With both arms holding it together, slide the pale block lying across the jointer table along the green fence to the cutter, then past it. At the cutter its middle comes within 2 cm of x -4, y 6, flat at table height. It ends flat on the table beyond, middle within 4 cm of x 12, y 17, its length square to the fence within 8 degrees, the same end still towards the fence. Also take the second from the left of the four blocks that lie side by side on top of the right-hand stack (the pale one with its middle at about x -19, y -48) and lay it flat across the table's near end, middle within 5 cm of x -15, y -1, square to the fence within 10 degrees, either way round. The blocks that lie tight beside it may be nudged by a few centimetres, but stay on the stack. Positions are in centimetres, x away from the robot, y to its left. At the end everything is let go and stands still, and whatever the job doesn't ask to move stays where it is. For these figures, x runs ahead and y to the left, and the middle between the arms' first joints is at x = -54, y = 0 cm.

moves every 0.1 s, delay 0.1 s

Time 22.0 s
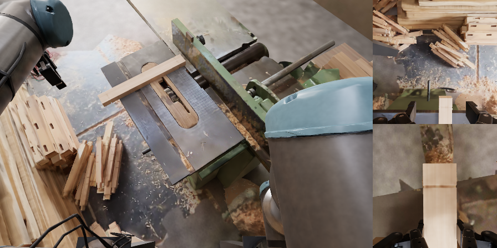C564 R640671263500600500409500459048 L405634353500600500444500583075

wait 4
R500496500
R500491500
R500480500
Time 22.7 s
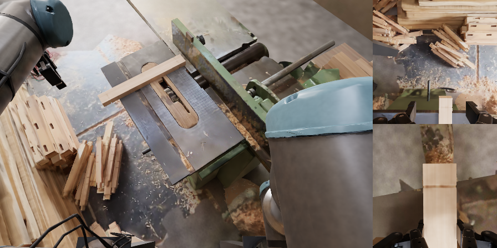C564 R641671263500600500409500459048 L405634353500600500444500583075

R501468500
R501460500
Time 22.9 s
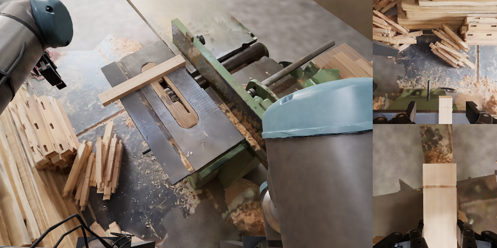C564 R640669263500600500409500459048 L405634353500600500444500583075

R501455500
R501459500
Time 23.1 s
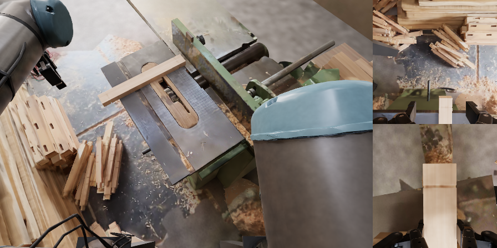C564 R640665263500600500409500459048 L405634353500600500444500583075

R501465500
R501476500
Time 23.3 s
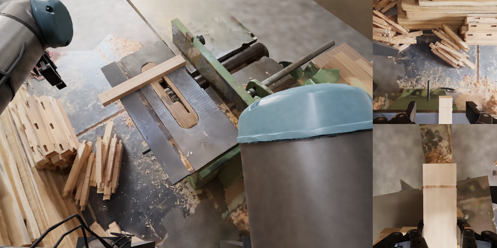C564 R640661263500600500409500459048 L405634353500600500444500583075

R501485500
R501491500
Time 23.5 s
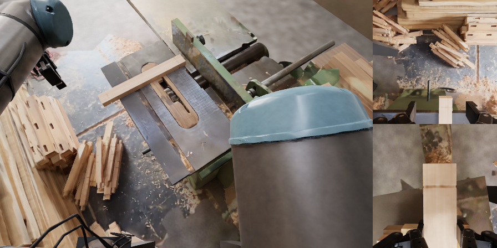C564 R640656263500600500409500459048 L405634353500600500444500583075

R501495500
R501497500
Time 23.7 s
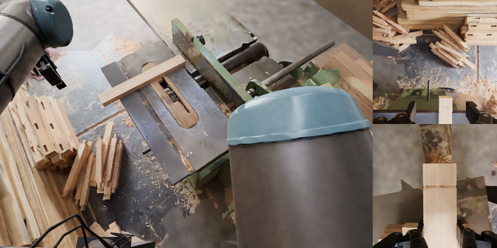C564 R640655263500600500409500459048 L405634353500600500444500583075

R501498500
R501498500
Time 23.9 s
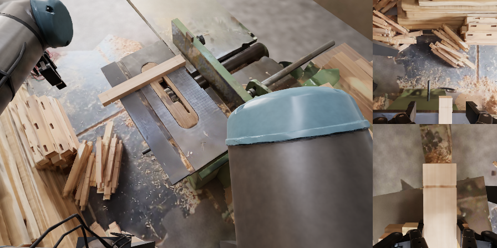C564 R640655263500600500409500459048 L405634353500600500444500583075

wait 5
R496499504500498500490
R491498508500496500490
R480496518500491500490
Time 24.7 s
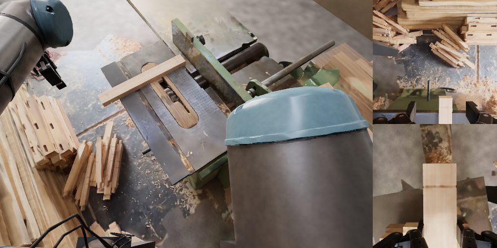C564 R640655264500600500409500459048 L405634353500600500444500583075

R470494527500486500490
R454491540500480500490
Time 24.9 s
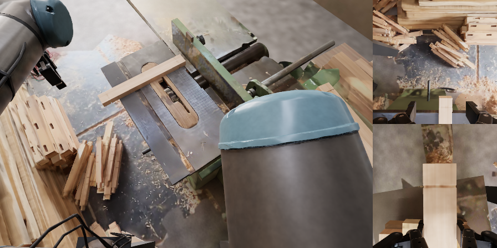C564 R639654265500600500410500456048 L405634353500600500444500583075

R442488551500474500490
R430486561500469500490
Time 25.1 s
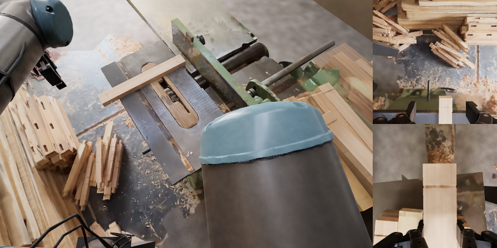C564 R636653268500600500412500452048 L405634353500600500444500583075

R421484568500465501490
R414484572500462501490
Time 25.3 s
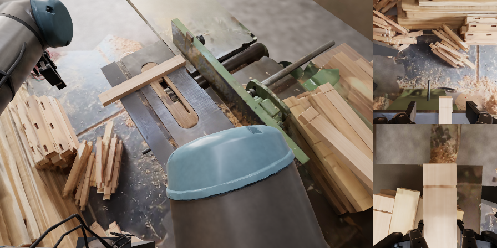C564 R626651277501600500420500439048 L405634353500600500444500583075

R410484573500460501490
R407484572500459500490
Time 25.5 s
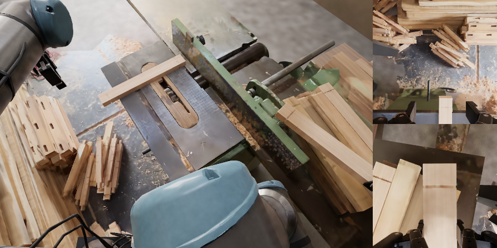C564 R616649285500600500431500428048 L405634353500600500444500583075

R404485571500459500490
R402486568500459500490
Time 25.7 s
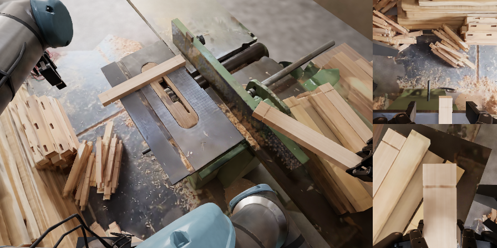C564 R605647294500600500444500417048 L405634353500600500444500583075

R400488566500459500490
R398491562500459500490
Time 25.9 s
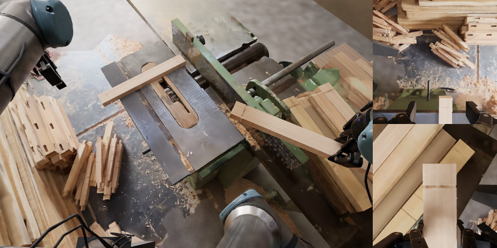C564 R594645303500600500459500409048 L405634353500600500444500583075

R396492560500459500490
R394494557500459500490
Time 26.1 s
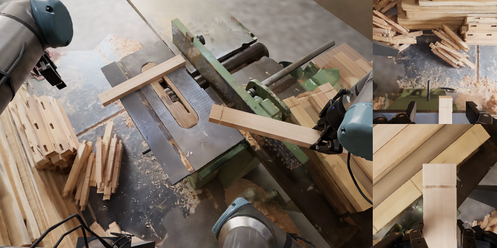C564 R582644311500600500475500403048 L405634353500600500444500583075

R392496554500459500490
R390497551500459500490
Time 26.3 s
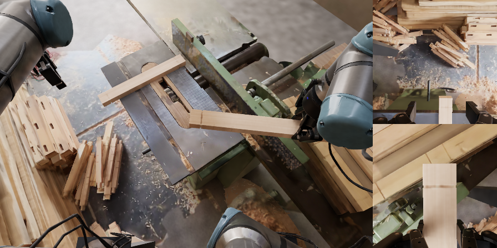C564 R569643318500600500492500400048 L405634353500600500444500583075

R389499548500459500490
R391501545500460500490
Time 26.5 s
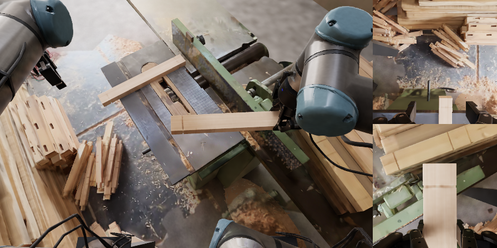C564 R557642324500600500509500400048 L405634353500600500444500583075

R394502543500461500490
R406513537500466500490
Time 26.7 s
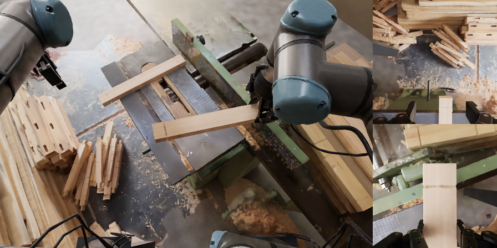C564 R544642330500600500526500403048 L405634353500600500444500583075

R418523532500470500490
R438545524500478500490
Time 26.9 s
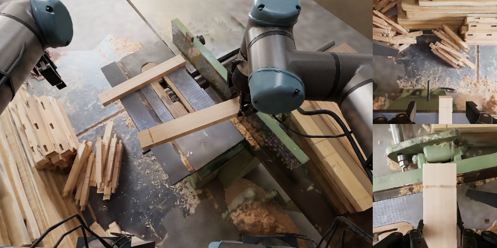C564 R532643334500600500540500408048 L405634353500600500444500583075

R455563517500484500490
R472580510499490500490
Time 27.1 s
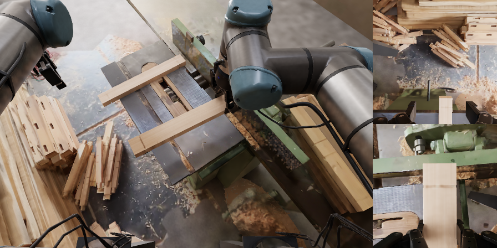C564 R524647338500600501550500413048 L405634353500600500444500583075

R484592504499494500490
R491595501499497500490
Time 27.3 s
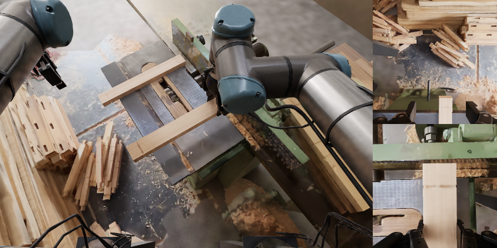C564 R520656340500600501554500416048 L405634353500600500444500583075

R496594499
R498580498
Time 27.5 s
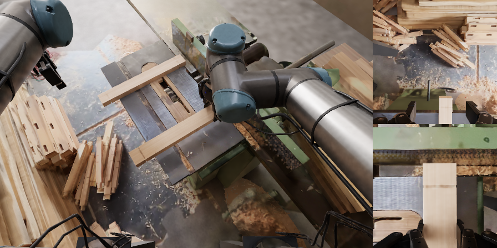C564 R518667340500600500555500416048 L405634353500600500444500583075

R499568498
R499552498
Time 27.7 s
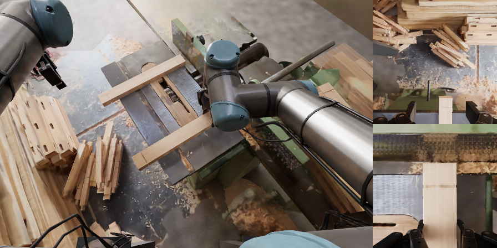C564 R518677340500600500555500417048 L405634353500600500444500583075

R499541498
R499528498
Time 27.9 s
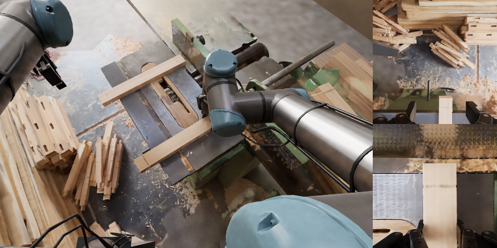C564 R518684340500600500555500417048 L405634353500600500444500583075

R499518498
R499510498
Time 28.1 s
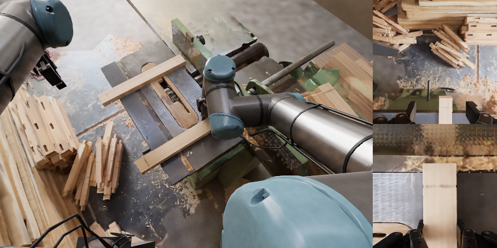C564 R518688340500600500555500417048 L405634353500600500444500583075

R499506498
R499503498
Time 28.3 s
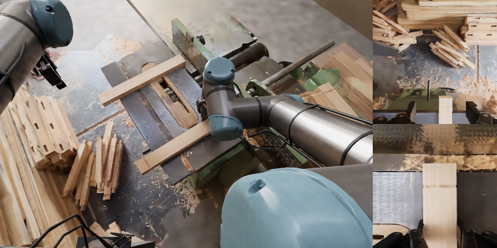C564 R518689340500600500555500417048 L405634353500600500444500583075

R500502498
R500501499
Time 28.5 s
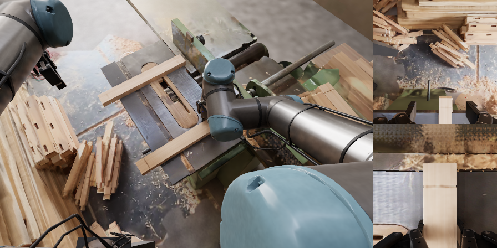C564 R518689340500600500555500417048 L405634353500600500444500583075

R500500499500500500527
R500500499500500500528
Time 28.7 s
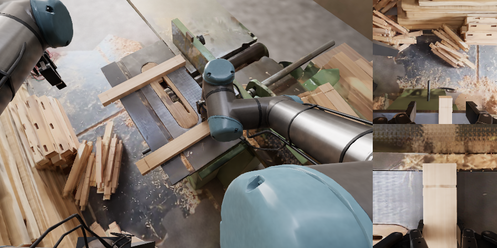C564 R518690340500600500555500417048 L405634353500600500444500583075

R500500499500500500527
R500499499500500500527
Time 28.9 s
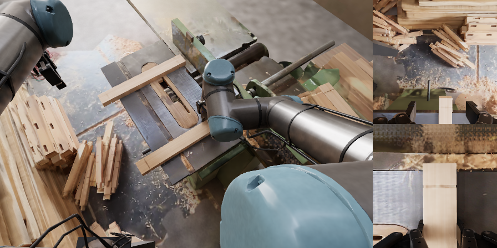C564 R518690340500600500555500417049 L405634353500600500444500583075

R500499499500500500525
R500499499500500500510
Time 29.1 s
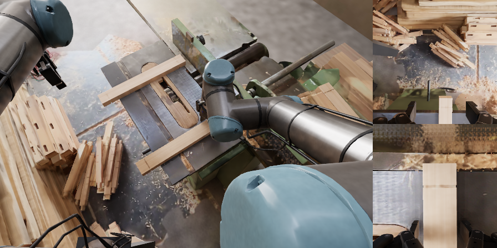C564 R518690340500600500555500417070 L405634353500600500444500583075

hold
hold
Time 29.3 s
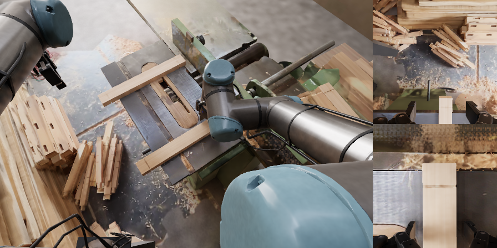C564 R518690340500600500555500417075 L405634353500600500444500583075

hold
hold
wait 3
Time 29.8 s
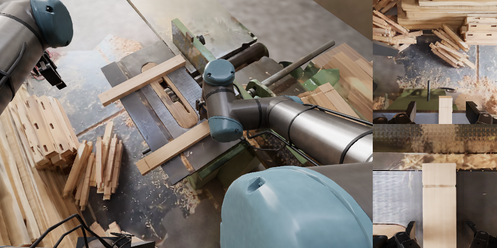C564 R518690340500600500555500417075 L405634353500600500444500583075

R500491500
R500482500
R500459500
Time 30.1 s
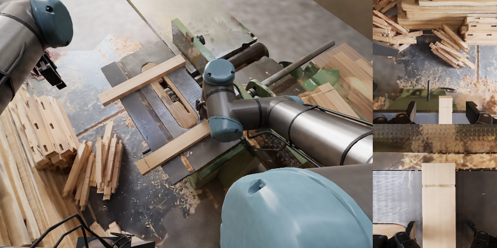C564 R518689339500600500555500417075 L405634353500600500444500583075

R500437501
R500420501
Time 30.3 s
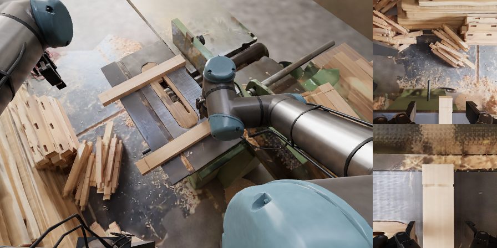C564 R518685339500600500555500417075 L405634353500600500444500583075

R500409501
R500419500
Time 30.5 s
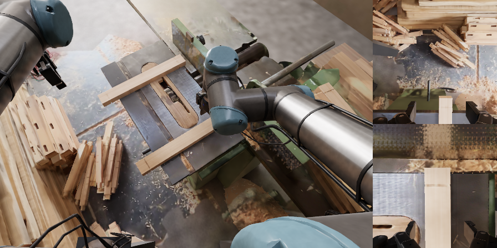C564 R518679339500600500555500417075 L405634353500600500444500583075

R500431500
R500453500
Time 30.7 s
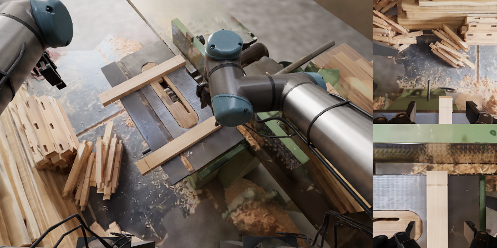C564 R518666340500600500555500417075 L405634353500600500444500583075

R500471500
R500484500
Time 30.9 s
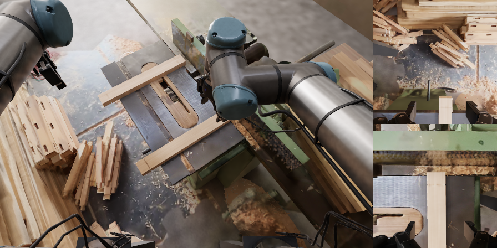C564 R518659339500600500555500417075 L405634353500600500444500583075

R500492501
R500497501
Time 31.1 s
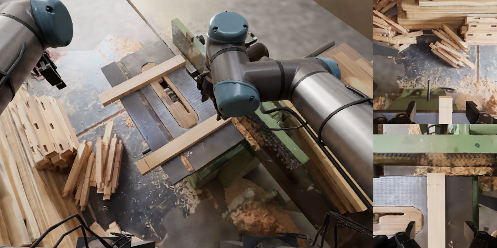C564 R518657339500600500555500417075 L405634353500600500444500583075

hold
R500502501
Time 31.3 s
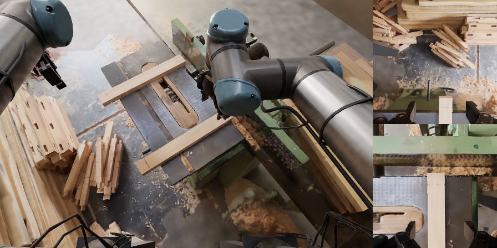C564 R518656339500600500555500417075 L405634353500600500444500583075

R500503501
R500504501
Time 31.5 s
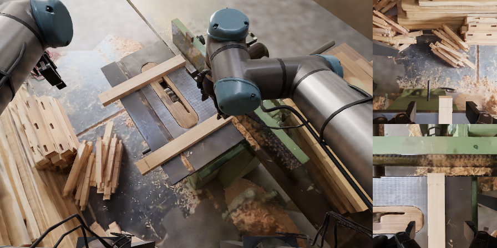C564 R518655339500600500555500417075 L405634353500600500444500583075

R500504501
R500504501
R500504500
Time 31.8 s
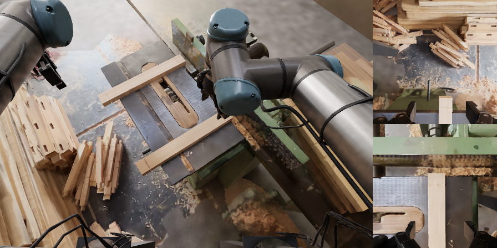C564 R518655340500600500555500417075 L405634353500600500444500583075

R500504499
R500503499
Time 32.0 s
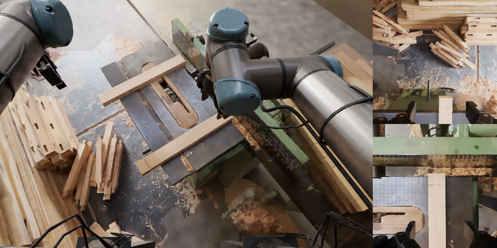C564 R518656340500600501555500417075 L405634353500600500444500583075

R500502499
hold
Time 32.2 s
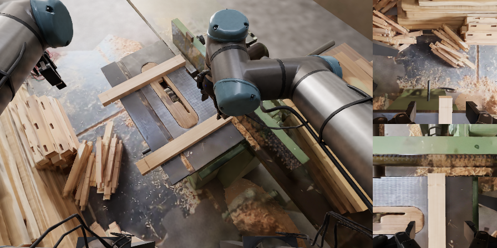C564 R518656340500600500555500417075 L405634353500600500444500583075

hold
hold
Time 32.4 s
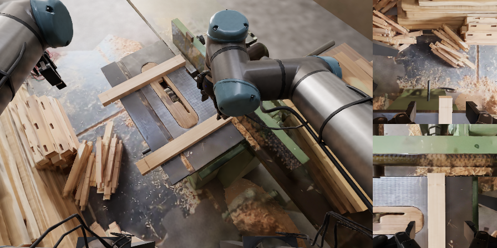C564 R518656339500600500555500417075 L405634353500600500444500583075

hold
hold
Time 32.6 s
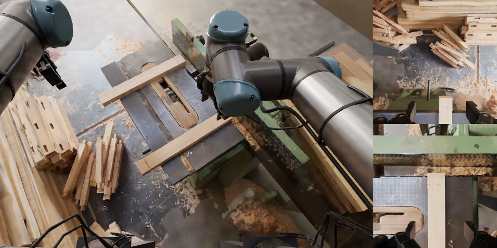C564 R518656339500600500555500417075 L405634353500600500444500583075

hold
hold
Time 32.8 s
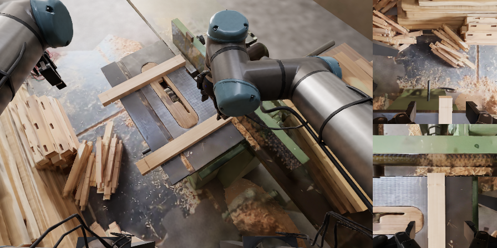C564 R518656339500600500555500417075 L405634353500600500444500583075

hold
hold
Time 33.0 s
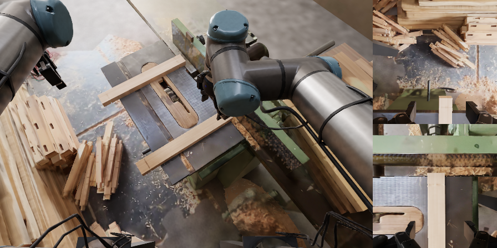C564 R518656339500600500555500417075 L405634353500600500444500583075

hold
hold
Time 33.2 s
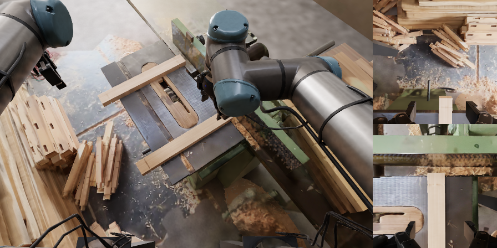C564 R518656339500600500555500417075 L405634353500600500444500583075

hold
hold
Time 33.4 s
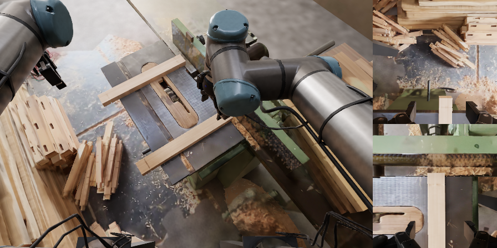C564 R518656339500600500555500417075 L405634353500600500444500583075

done
